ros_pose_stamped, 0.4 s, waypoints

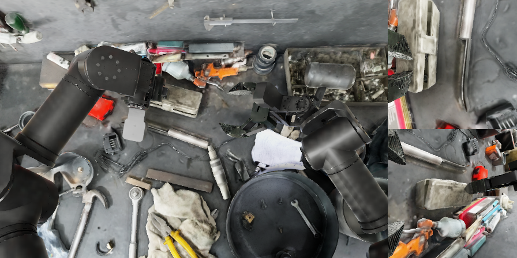R 490 -35 82, 25 75 -62, 95 -32 0, 87. L 538 144 84, 21 -5 -98, 23 97 0, 20. Camera 231 50 990, 22 -1 -98, -4 -100 0
right_pose: {position: {x: 0.4903, y: -0.0348, z: 0.0817}, orientation: {x: -0.729, y: -0.526, z: -0.356, w: 0.255}}
right_gripper: {position: 0.0871}
left_pose: {position: {x: 0.5379, y: 0.1441, z: 0.0836}, orientation: {x: 0.114, y: 0.988, z: -0.012, w: 0.107}}
left_gripper: {position: 0.0196}

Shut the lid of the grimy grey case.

right_pose: {position: {x: 0.4905, y: -0.0350, z: 0.0818}, orientation: {x: -0.730, y: -0.526, z: -0.356, w: 0.254}}
right_gripper: {position: 0.0872}
left_pose: {position: {x: 0.5300, y: 0.1452, z: 0.0662}, orientation: {x: 0.114, y: 0.988, z: -0.012, w: 0.105}}
left_gripper: {position: 0.0199}
